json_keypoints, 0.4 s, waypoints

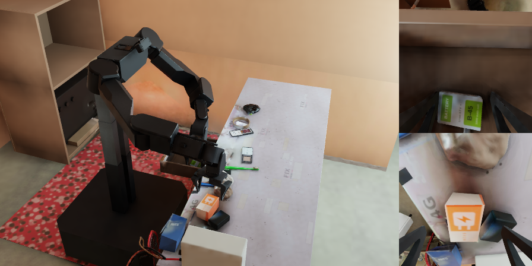R 542 -395 71, -2 -17 -98, 99 -14 1, 98. L 362 -86 -69, 1 -40 -92, -100 -5 1, 68. Camera 900 -1533 1167, -28 78 -56, 94 33 0
{"right": {"points": [544.0, -374.0, 188.8, 483.4, -386.6, 70.3, 600.3, -403.0, 71.1]}, "left": {"points": [361.6, -37.5, 40.8, 318.5, -87.9, -68.4, 406.5, -83.6, -69.6]}}

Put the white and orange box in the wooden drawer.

{"right": {"points": [531.8, -385.1, 152.8, 470.0, -395.9, 34.3, 588.1, -413.9, 34.6]}, "left": {"points": [366.4, -39.2, 140.9, 324.8, -91.1, 31.6, 413.0, -87.5, 32.0]}}
